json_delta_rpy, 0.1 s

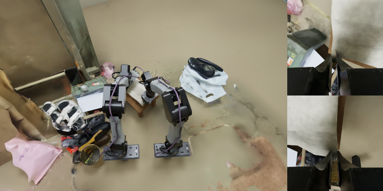R 310 -10 230, 17 3 -98, -74 -66 -15, 9. L 448 144 219, 52 3 -85, -57 -73 -38, 9. Camera -185 35 1157, 51 -3 -86, -5 -100 1

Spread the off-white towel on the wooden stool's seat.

{"right": {"position": {"x": -2.9, "y": 2.5, "z": -4.9}, "rotation": {"roll": 0.4, "pitch": -0.5, "yaw": 0.1}, "grip": 0.00}, "left": {"position": {"x": -2.0, "y": 2.7, "z": -4.1}, "rotation": {"roll": 0.3, "pitch": 0.8, "yaw": -0.1}, "grip": 0.00}}
